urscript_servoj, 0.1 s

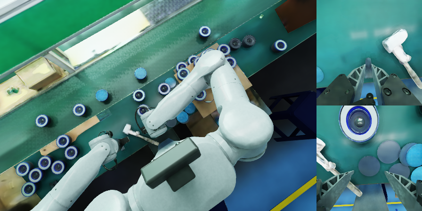R joints -35 -61 -14 -123 139 -16 -83, 165 -11 41, 0 0 -100, -10 -99 0, 76. L joints 46 -17 0 -133 -127 26 66, 180 201 41, -1 0 -100, -11 -99 0, 15. Camera 123 -13 908, 14 -9 -99, -55 -84 -1
servoj([-0.6108, -1.0687, -0.2447, -2.1480, 2.4285, -0.2868, -1.4416]) # right
rq_move(20) # right
servoj([0.8059, -0.2983, 0.0065, -2.3153, -2.2163, 0.4559, 1.1505]) # left
rq_move(210) # left

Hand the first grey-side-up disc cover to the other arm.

servoj([-0.5692, -1.0869, -0.2953, -2.1237, 2.4504, -0.3029, -1.3990]) # right
rq_move(21) # right
rq_move(240) # left
